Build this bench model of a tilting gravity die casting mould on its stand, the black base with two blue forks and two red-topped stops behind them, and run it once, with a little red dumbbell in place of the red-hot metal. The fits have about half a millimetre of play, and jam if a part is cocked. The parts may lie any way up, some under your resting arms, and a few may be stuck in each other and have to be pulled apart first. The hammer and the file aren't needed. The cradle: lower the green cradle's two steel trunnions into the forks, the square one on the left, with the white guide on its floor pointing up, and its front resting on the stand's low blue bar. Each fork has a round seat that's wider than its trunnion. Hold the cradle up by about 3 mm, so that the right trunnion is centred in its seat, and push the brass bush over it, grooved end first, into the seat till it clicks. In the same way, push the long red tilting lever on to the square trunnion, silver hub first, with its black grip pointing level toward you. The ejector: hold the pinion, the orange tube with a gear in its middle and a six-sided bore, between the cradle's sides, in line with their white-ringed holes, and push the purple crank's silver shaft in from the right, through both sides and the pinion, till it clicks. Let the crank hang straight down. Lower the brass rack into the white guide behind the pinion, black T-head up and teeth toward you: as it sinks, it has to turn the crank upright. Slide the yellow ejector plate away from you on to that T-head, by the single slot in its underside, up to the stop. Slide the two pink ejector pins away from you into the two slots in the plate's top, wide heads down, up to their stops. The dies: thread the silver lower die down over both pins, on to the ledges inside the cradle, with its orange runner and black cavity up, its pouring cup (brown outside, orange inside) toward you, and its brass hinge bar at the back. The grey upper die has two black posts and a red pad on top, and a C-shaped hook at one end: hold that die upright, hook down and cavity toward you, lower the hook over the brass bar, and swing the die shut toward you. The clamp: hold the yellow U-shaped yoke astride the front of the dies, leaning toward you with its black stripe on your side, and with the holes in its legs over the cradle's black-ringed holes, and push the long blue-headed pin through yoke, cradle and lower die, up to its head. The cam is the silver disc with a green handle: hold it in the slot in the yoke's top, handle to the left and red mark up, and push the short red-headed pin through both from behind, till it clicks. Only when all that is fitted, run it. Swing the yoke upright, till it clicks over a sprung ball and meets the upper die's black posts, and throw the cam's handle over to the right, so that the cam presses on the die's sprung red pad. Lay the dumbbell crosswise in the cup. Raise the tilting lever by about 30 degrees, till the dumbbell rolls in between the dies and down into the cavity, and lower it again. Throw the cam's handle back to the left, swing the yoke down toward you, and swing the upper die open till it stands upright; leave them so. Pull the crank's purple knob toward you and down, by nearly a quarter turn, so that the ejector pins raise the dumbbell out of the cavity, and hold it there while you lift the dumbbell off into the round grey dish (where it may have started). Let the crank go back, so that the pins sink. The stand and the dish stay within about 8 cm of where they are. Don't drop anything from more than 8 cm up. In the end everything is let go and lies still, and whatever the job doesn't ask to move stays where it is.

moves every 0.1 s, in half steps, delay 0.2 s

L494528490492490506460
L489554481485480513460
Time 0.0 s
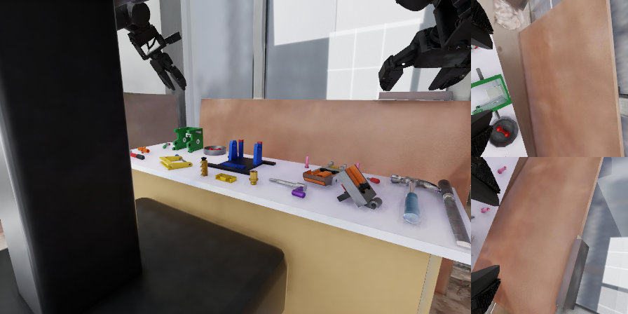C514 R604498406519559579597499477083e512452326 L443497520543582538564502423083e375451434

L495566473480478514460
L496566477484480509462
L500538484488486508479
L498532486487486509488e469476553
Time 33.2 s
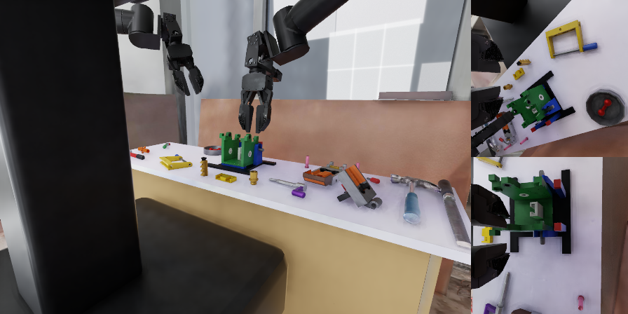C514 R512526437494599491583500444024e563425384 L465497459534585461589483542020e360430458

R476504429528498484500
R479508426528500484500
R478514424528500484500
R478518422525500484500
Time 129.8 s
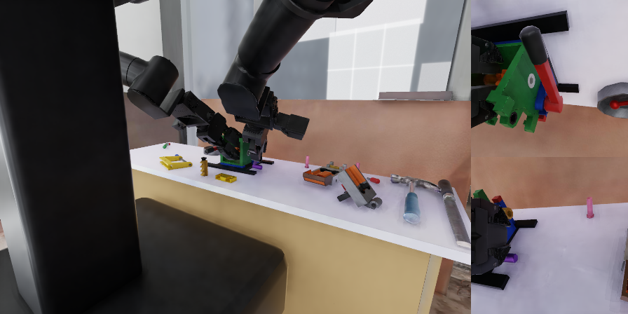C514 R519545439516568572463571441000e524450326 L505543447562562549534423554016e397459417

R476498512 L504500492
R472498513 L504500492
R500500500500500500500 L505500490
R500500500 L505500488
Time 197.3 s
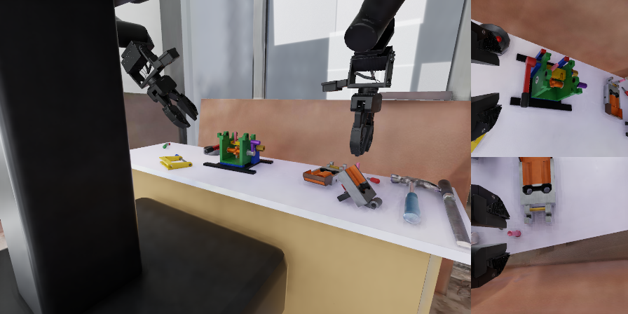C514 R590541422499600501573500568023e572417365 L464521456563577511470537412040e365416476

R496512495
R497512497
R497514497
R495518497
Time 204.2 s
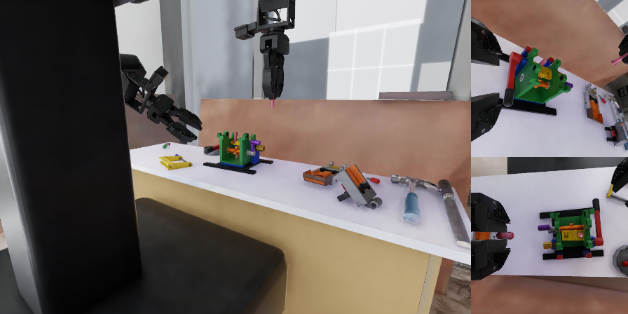C514 R525501438499600500558501582010e569410390 L470530452581557514481547414040e370427473

R443518525
R439530521500496500491
R440534516500494500491e458514543
R460550508e471506530
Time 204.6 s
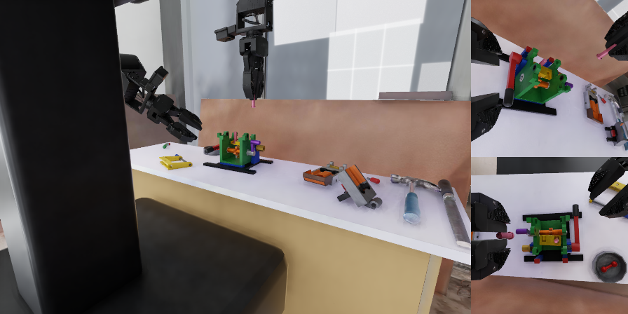C514 R512502443500600501554500584010e561411403 L470530452581557514481547414040e370427473

R484564509
R491566502
R489542496
R493534495e493490514
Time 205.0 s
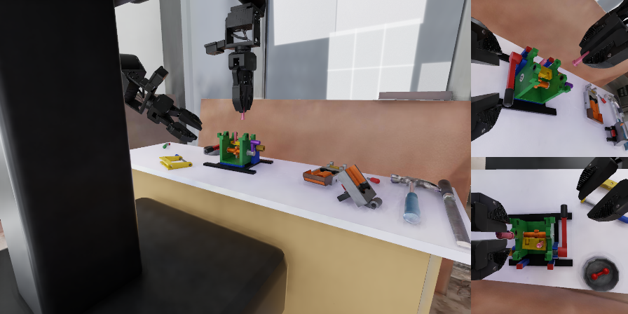C514 R505513446500600501552499585010e555413408 L470530452581557514481547414040e370427473

R496534501e492486515
R504532505
R503528503
R496524501
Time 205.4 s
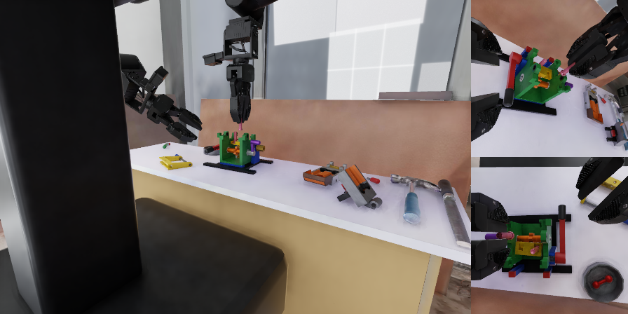C514 R504520445500600501553500585010e553413410 L470530452581557514481547414040e370427473

R496520498
R494514500
R494514500
R493514501e495496507
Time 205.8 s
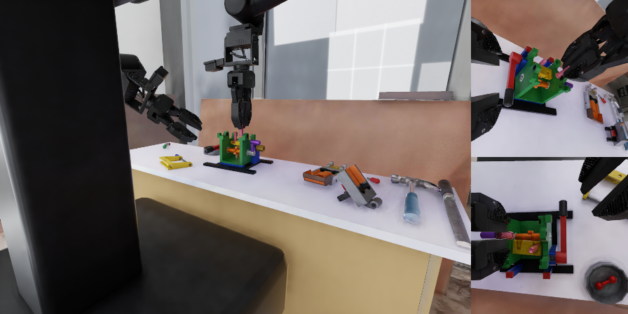C514 R505524446500600501553499585010e552414411 L470530452581557514481547414040e370427473

R494514500e495496507
R501510504
R500506503
R496502501
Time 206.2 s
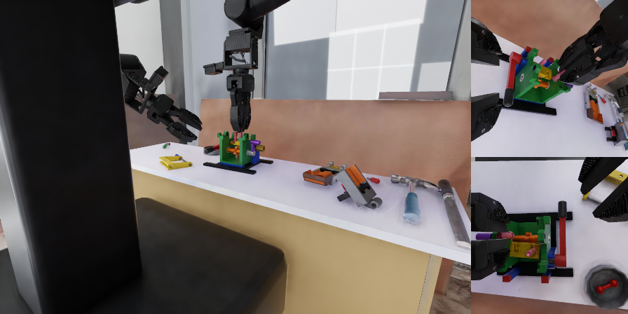C514 R504527445500600500553500585010e551415411 L470530452581557514481547414040e370427473

R494502502
R494502502
R494502502
R496502501
R496502501
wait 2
R496506501
R496510501497500500491
R496510501
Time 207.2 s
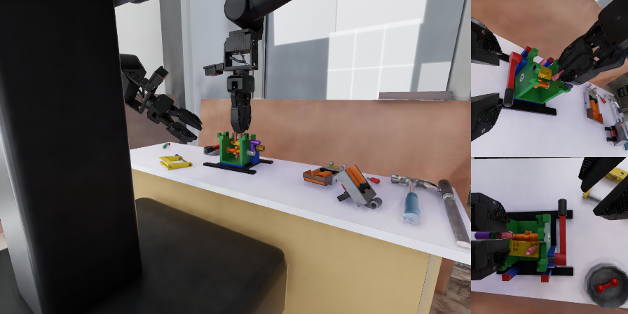C514 R504528446500600501553499585010e551415412 L470530452581557514481547414040e370427473

R497510503
R498512501497500500491
R497512500
R497512503497502500491
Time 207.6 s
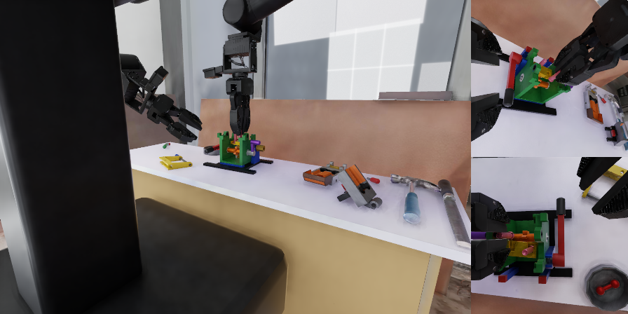C514 R504530446500600499552501585010e549416413 L470530452581557514481547414040e370427473

R496512501
R497510503
R501506502
R501502502
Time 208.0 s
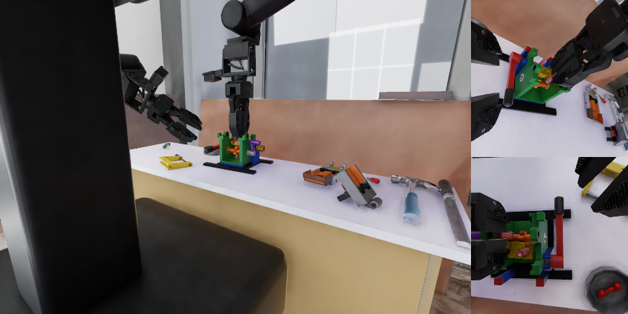C514 R503532446500600498553502585010e547416414 L470530452581557514481547414040e370427473

hold
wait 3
R503498503497500500491
R503498503497502500491
R508498509
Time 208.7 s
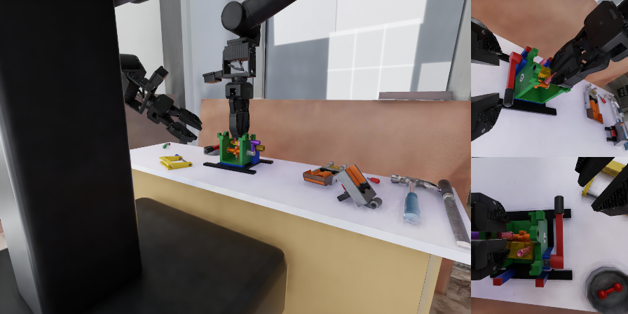C514 R503532446500600497553503585010e547417414 L470530452581557514481547414040e370427473

R509500511
R506500510
R508500509
R508500509
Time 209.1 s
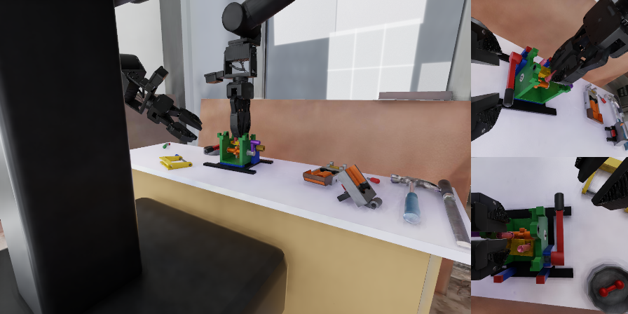C514 R504532448500600496554503584010e546416415 L470530452581557514481547414040e370427473

R508500509e500508494
R506500510e500510494
R505500509
R506500510
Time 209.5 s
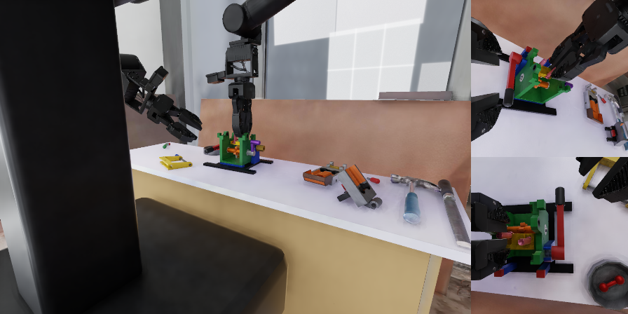C514 R506532450500600496553503585010e546416415 L470530452581557514481547414040e370427473

R509500513
R508500512
R500500500500500500490
hold
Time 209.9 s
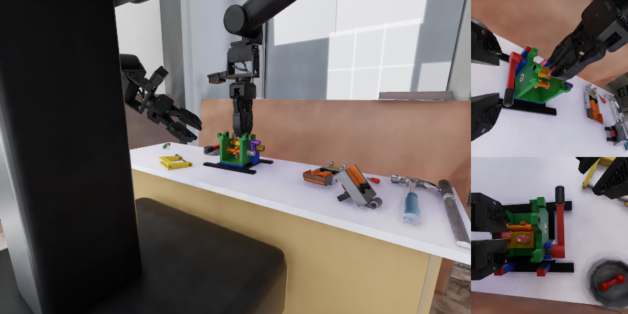C514 R506532450499600495554505584010e546416415 L470530452581557514481547414041e370427473

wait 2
R505500506506494500490
R509500511508486501490
R510500512511486501490
R500500500500500500490
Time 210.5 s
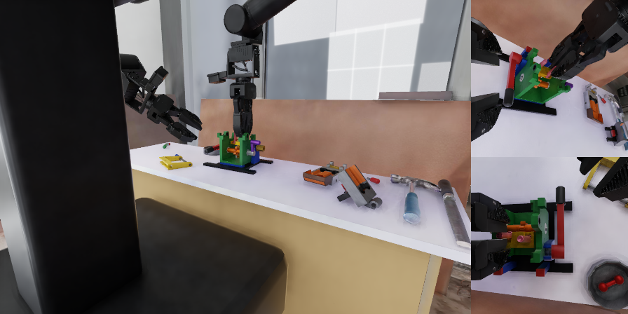C514 R506532450499600496551504586010e547416414 L470530452581557514481547414041e370427473

R500500500500500500490
hold
hold
hold
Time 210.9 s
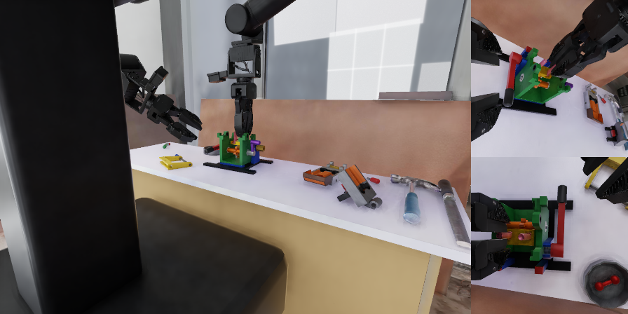C514 R507532451499600499548501588010e548415414 L470530452581557514481547414041e370427473

hold
R501500502
R504500505499498498490
R504500505
R504500505
R503500503
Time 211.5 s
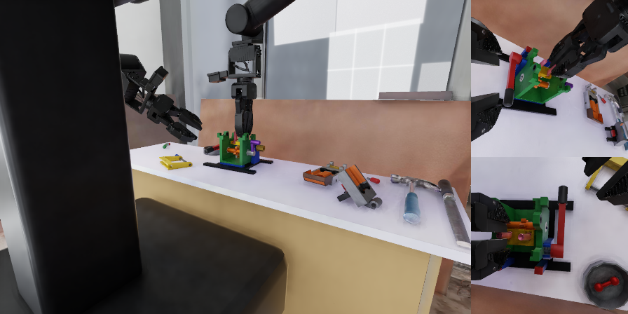C514 R507532451499600498547502588010e548414414 L470530452581557514481547414041e370427473

R503500503
R503500503
R503500503
R503500503
R503500503
R504498505
R505498506
R504498505
R500500500
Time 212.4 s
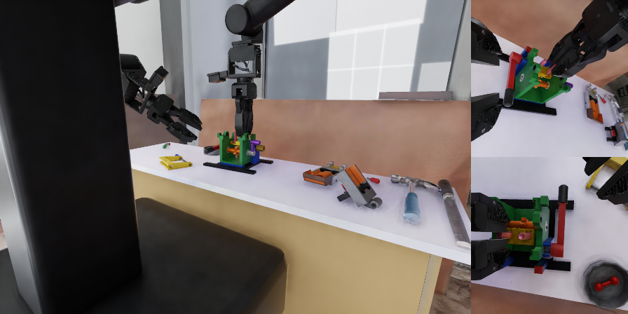C514 R507532452499600498547502588010e548414415 L470530452581557514481547414041e370427473

hold
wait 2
R500500500500500500515
R500500500500500500515
R500500500500500500512
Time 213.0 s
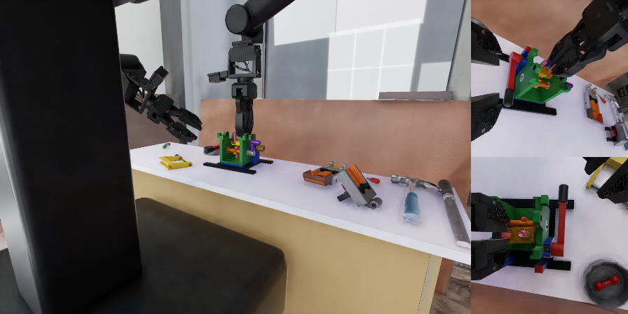C514 R507532452499600499547502588011e548414415 L470530452581557514481547414041e370427473

R499500498500500500505
hold
hold
hold
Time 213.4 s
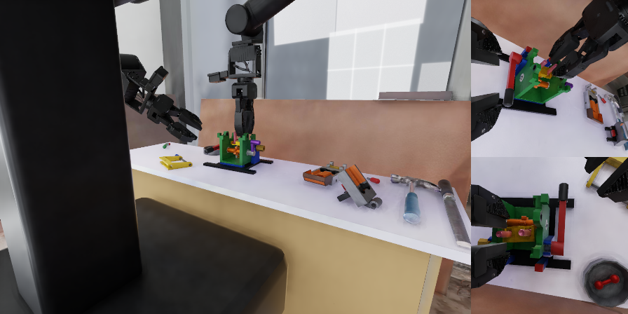C514 R507532452500600499547501588023e548414415 L470530452581557514481547414041e370427473

R500454497
R502406499
R526420499503486500500
R544458484503470500500
R560500459499466498500e547462468
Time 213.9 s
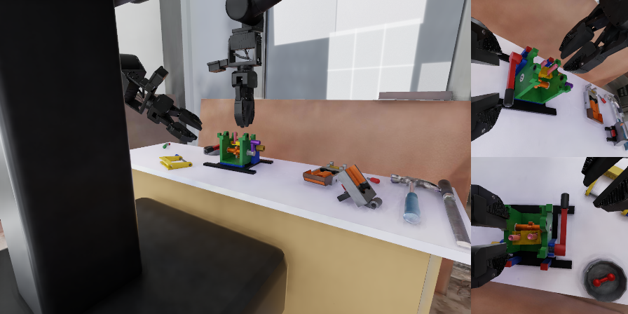C514 R508522451499600499545502589023e552409414 L470530452581557514481547414041e370427473

R560520459499466498500e541476465
R541520462496478501500
R542520467497478500500
R552524469500470500500
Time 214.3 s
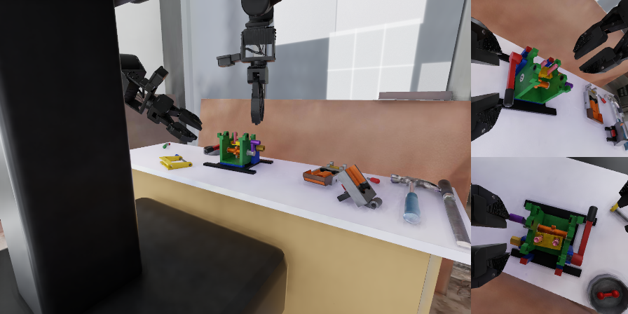C514 R518521446500600499524501597023e560401409 L470530452581557514481547414041e370427473

R545520464497478500500
R547520465499478498500
R552524469500470500500
R547520465497478500500
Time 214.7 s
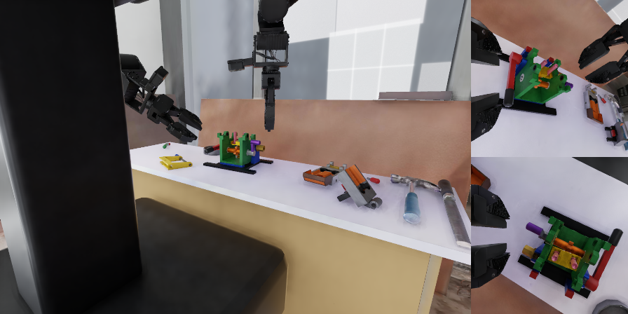C514 R527526441500600500506500600023e564397405 L470530452581557514481547414041e370427473

R549520469499478498500e516494476
R555524469499470498500e519496473
R550520466496480498500
R548520470499478498500
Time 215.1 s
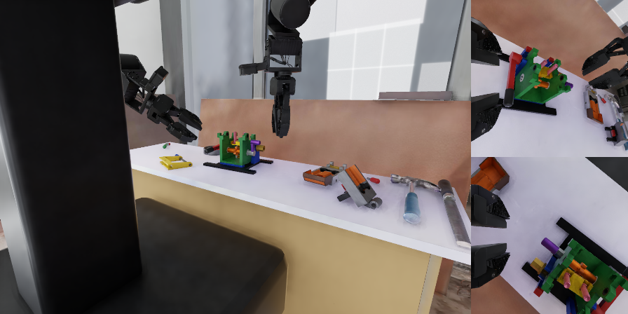C514 R535530436499600500485500599023e567394401 L470530452581557514481547414041e370427473

R555524469500470500500
R552520469499480498500
R552518472499480498500
R553522470500470500500
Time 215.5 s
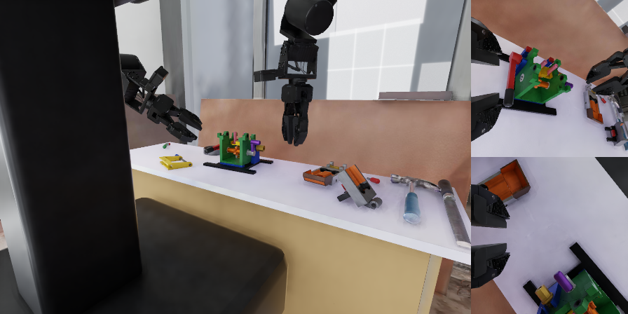C514 R545535429499600500467500594023e569394398 L470530452581557514481547414041e370427473

R552520472499478498500
R549518471499480498500
R546520474502476499500e509510482
R548520470499480498500e509514479
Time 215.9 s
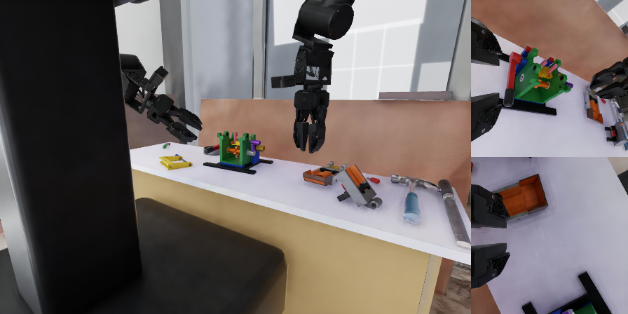C514 R553539424499600500450500587023e570394397 L470530452581557514481547414041e370427473

R527512479497490500500
R522510486499490498500
R522510486500488500500
R523512481499490498500e507510484
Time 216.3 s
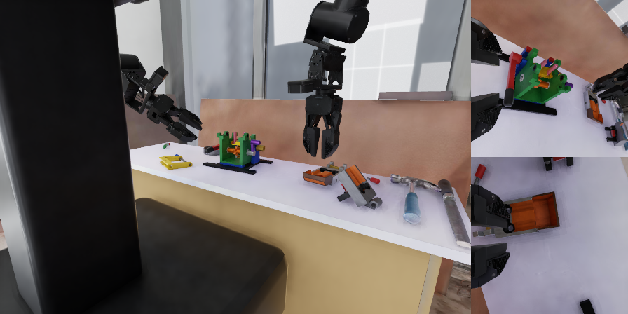C514 R561542421500600500439500580023e571395394 L470530452581557514481547414041e370427473

R520510486499490498500e507512481
R514508488498494501500
R513504494500494500500
R515504493
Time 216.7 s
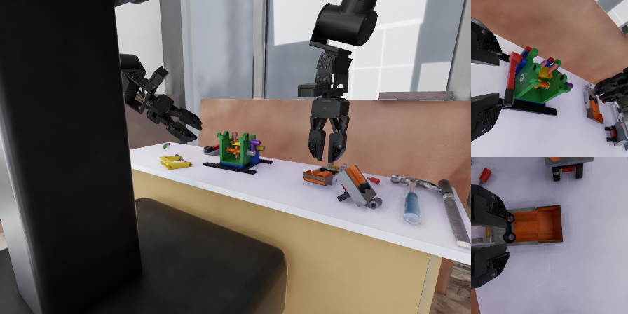C514 R564544418500600500433500574023e571397392 L470530452581557514481547414041e370427473

R514506488500494500500
R514506488500494500500
R509504489e506508482
R503502495e507508484
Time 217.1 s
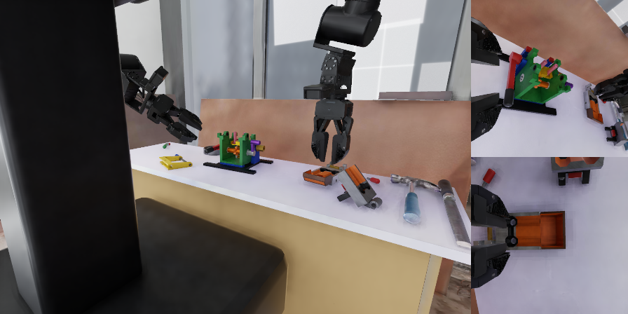C514 R566545417500600501430499571023e572398392 L470530452581557514481547414041e370427473

hold
hold
R503500497
R503500497
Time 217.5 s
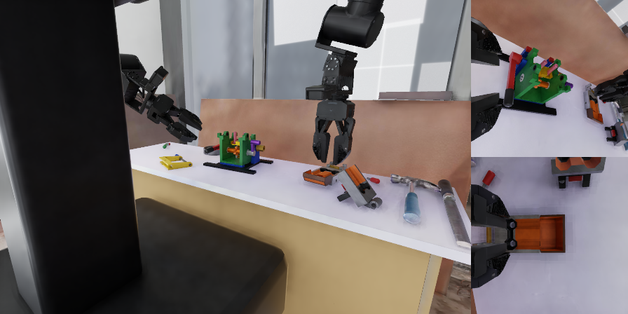C514 R567545417500600501430499571023e572398390 L470530452581557514481547414041e370427473

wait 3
R502506499499500498540
R502512499499500498540
R498514501500498500540
R498514504500500500531
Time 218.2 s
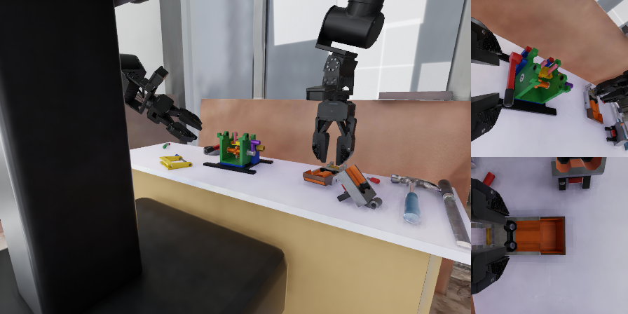C514 R567546416500600500430500571041e572399390 L470530452581557514481547414041e370427473

R497514503500500500520
R497514503501500502511
R498514501
R500514503
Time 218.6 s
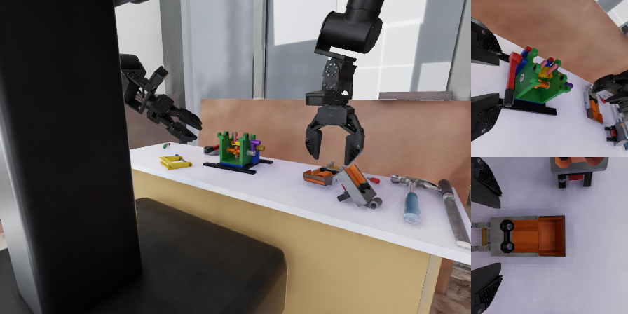C514 R567549416500600500430500571079e571402391 L470530452581557514481547414041e370427473

R497514503
R497512503
R497512503
R497512503
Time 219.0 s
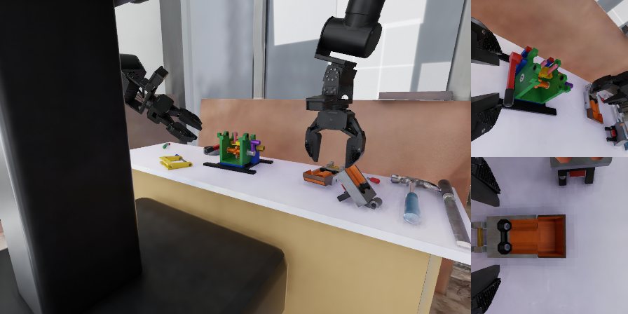C514 R568551416500600500430500571082e570404391 L470530452581557514481547414041e370427473

R497514503
R497514503
R497514503
R497514503
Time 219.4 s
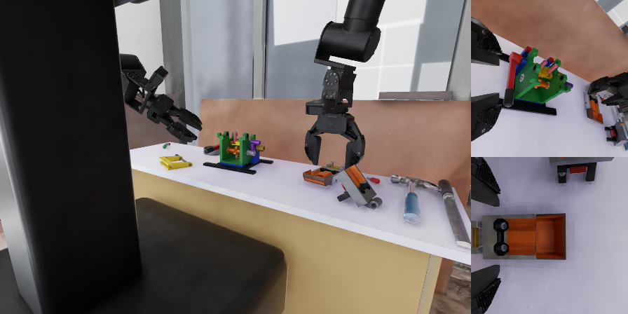C514 R568554416500600500430500571082e569407392 L470530452581557514481547414041e370427473

R497514503
R497514503
R497514503e496516495
R497512503e498516494
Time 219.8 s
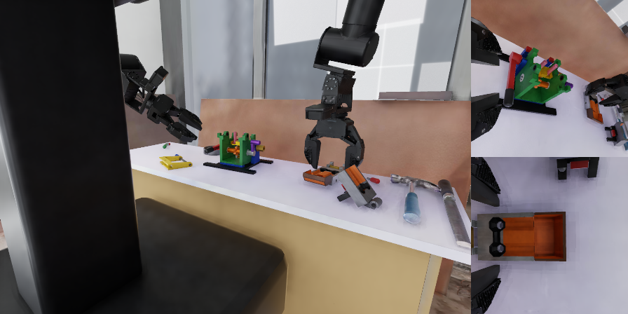C514 R568557416500600500430500571082e568409392 L470530452581557514481547414041e370427473

R500506500
hold
hold
hold
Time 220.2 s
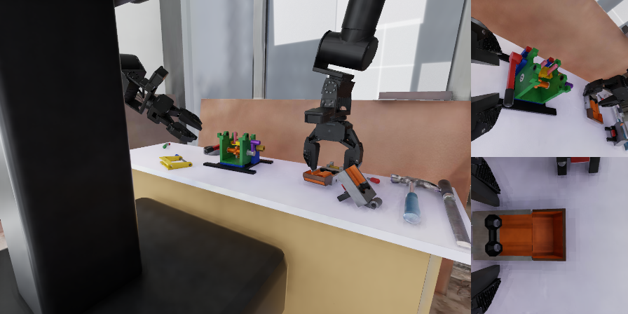C514 R567559417500600500430500571082e567411392 L470530452581557514481547414041e370427473

hold
R500500500499498498460
R500500500499498498460
R497500503500500500460
R498500501500500500460
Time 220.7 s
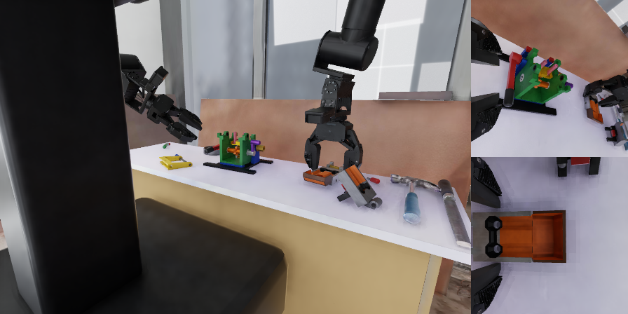C514 R568559416500600500429500571072e567411392 L470530452581557514481547414041e370427473

R498500501500500500460
R498500501500500500460
R500456503
R500410503
